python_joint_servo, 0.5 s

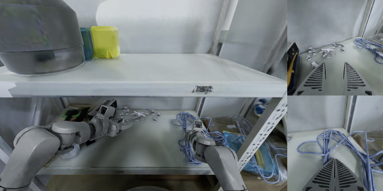R joints -59 -5 -1 -123 24 -55 -33, 585 -292 18, 78 -23 -58, -27 -96 1, 0. L joints 58 31 -5 -145 -40 72 -4, 529 123 159, 74 -43 -52, -50 -86 0, 59. Base. Camera 33 23 617, 87 0 -50, -1 -100 0
right.servo_j([-1.037, -0.088, -0.023, -2.141, 0.425, -0.968, -0.572])
right.gripper.move(0.000)
left.servo_j([1.006, 0.533, -0.096, -2.525, -0.697, 1.251, -0.062])
left.gripper.move(0.059)
base.move(0.000, 0.000, 0.000)

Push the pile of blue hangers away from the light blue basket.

right.servo_j([-0.966, -0.049, 0.046, -2.295, 0.488, -1.213, -0.627])
left.gripper.move(0.060)
